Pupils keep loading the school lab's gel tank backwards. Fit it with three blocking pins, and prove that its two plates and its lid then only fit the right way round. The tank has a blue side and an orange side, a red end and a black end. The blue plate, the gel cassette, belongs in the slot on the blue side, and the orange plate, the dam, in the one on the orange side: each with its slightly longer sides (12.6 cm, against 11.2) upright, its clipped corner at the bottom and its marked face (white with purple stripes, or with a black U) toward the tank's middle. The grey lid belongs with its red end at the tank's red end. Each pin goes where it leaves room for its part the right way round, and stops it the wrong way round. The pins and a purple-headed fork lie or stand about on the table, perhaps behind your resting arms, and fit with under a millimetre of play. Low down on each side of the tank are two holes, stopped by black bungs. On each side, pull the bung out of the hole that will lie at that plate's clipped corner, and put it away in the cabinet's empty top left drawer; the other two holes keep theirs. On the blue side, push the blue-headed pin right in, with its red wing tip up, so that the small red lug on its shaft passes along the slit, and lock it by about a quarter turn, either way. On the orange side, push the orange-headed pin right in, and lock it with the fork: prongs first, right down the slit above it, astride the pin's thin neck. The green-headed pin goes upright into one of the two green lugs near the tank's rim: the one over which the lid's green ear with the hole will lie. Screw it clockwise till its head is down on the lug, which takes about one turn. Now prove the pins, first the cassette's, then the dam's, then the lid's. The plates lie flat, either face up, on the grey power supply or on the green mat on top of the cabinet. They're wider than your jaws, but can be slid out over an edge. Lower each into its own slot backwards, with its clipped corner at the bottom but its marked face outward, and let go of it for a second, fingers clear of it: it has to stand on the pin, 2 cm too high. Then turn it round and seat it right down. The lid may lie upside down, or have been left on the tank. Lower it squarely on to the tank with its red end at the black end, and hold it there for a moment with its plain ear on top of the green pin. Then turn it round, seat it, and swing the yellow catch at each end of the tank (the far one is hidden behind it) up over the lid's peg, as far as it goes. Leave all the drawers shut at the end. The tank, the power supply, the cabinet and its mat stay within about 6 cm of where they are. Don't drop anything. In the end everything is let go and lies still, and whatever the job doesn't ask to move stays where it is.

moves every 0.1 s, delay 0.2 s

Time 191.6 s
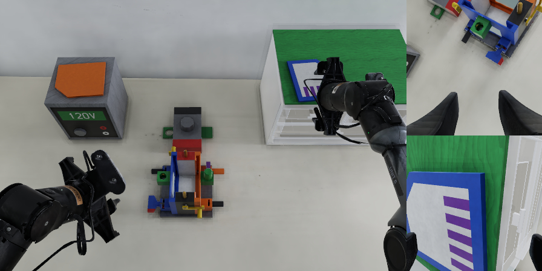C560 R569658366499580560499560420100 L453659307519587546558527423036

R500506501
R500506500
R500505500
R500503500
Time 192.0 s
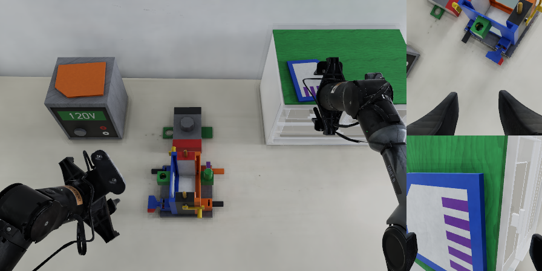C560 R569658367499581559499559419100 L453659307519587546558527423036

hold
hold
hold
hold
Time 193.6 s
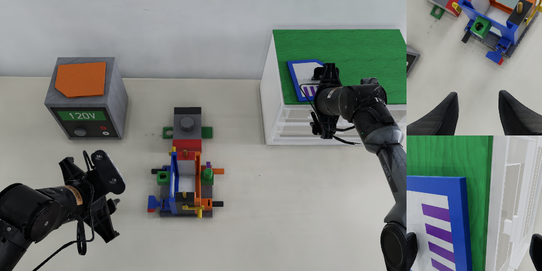C560 R569663367500581559499559419100 L453659307519587546558527423036

R500500500500500500500
hold
hold
R500505500
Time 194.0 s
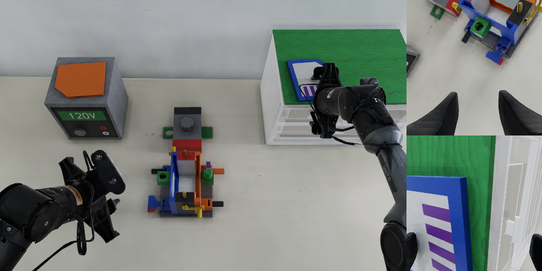C560 R569663367500581559499559419100 L453659307519587546558527423036

R500510500
R498511496
R495512491
R492512484
R489512478497500500500
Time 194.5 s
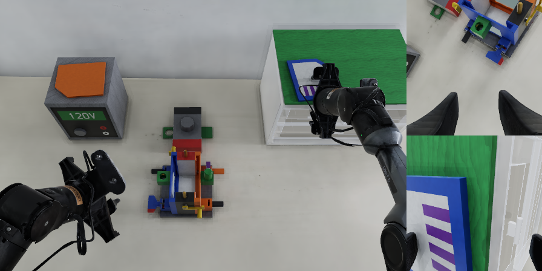C560 R569663368500579561499561421100 L453659307519587546558527423036

R487512474496500500500
R487512473496500500500
R488511475496499500500
R489511477496499500500
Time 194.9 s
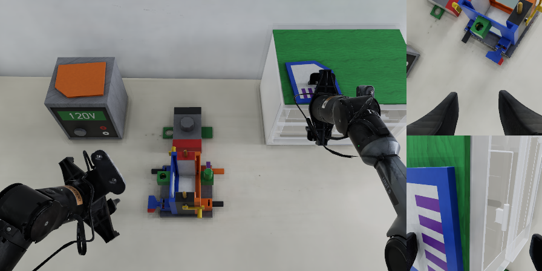C560 R566663363500578562499562422100 L453659307519587546558527423036

R491511480496500500500
R494512484496500500500
R496511485496500500500
R496511485496500500500
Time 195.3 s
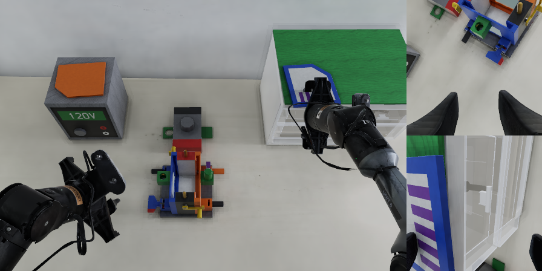C560 R563663358500578562499562422100 L453659307519587546558527423036

R495511484496500500500
R495511484496500500500
R495511484496500499500
R497511487496500499500
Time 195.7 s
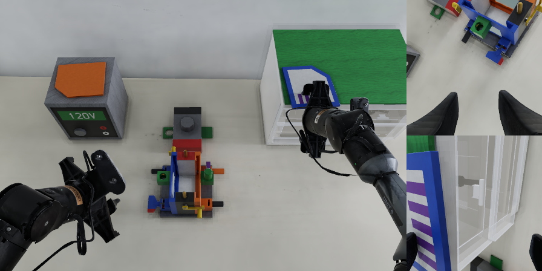C560 R561663356499578562498562422100 L453659307519587546558527423036

R498511489496500499500
R499511491495500500500
R500511491495500500500
R500511491496499500500
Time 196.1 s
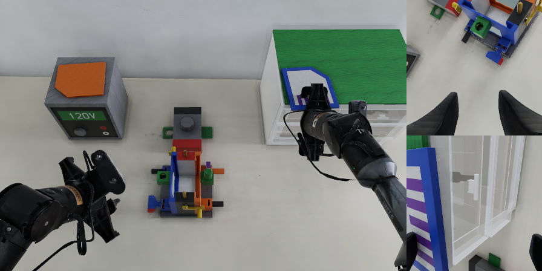C560 R560663354500578562499562422100 L453659307519587546558527423036

R500511491496499499500
R500510492496500499500
R500510494496500500500
R499509495496500500500
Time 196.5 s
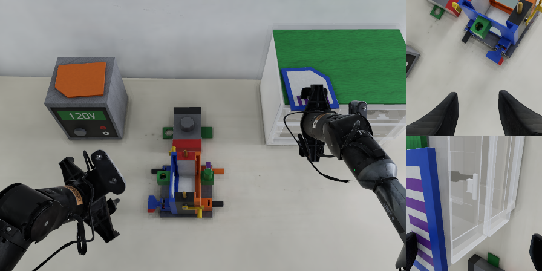C560 R560663354500578563499562422100 L453659307519587546558527423036

R500509495496500500500
R501500496497500500500
R502493497498500500500
R503486501500500500500
R505479507502501500500
R507479518506501500500
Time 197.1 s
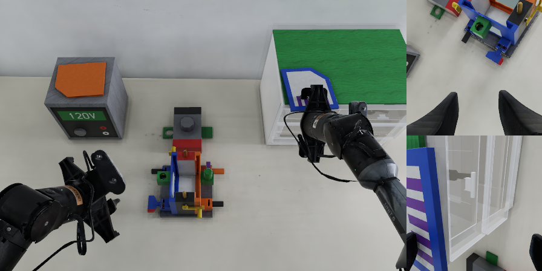C560 R560663353499579561499561421100 L453659307519587546558527423036

R508481527510500500500
R509482531512500500500
R508482531513500500500
R506480526512500501500
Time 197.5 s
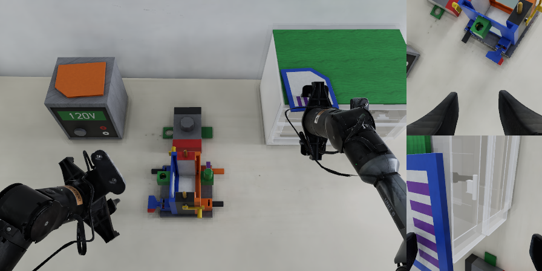C560 R561663355500580560499560420100 L453659307519587546558527423036

R506482523511500501500
R506484521510500500500
R505486521510500500500
R505487520510500500500
